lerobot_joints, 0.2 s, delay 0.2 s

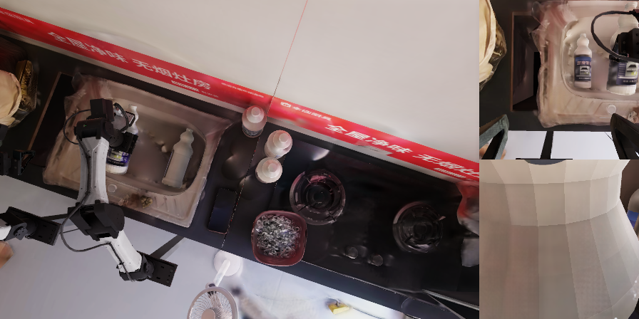R joints 26 132 121 -77 -5 25, 402 -14 81, -2 10 -100, 2 -100 -10, 76. L joints -15 78 97 -83 -7 -14, 280 177 295, 45 2 -89, 2 -100 -1, 98. Camera 375 -464 1123, 10 3 -99, 32 -95 0
{"right_j1.pos": 26.2, "right_j2.pos": 132.2, "right_j3.pos": 120.6, "right_j4.pos": -76.9, "right_j5.pos": -5.3, "right_j6.pos": 25.0, "right_grip.pos": 77, "left_j1.pos": -14.8, "left_j2.pos": 78.4, "left_j3.pos": 97.5, "left_j4.pos": -83.3, "left_j5.pos": -7.3, "left_j6.pos": -14.3, "left_grip.pos": 100}

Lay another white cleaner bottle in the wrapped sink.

{"right_j1.pos": 25.6, "right_j2.pos": 140.8, "right_j3.pos": 120.7, "right_j4.pos": -72.6, "right_j5.pos": -9.2, "right_j6.pos": 24.9, "right_grip.pos": 61, "left_j1.pos": -14.8, "left_j2.pos": 78.4, "left_j3.pos": 97.5, "left_j4.pos": -83.3, "left_j5.pos": -7.3, "left_j6.pos": -14.3, "left_grip.pos": 100}
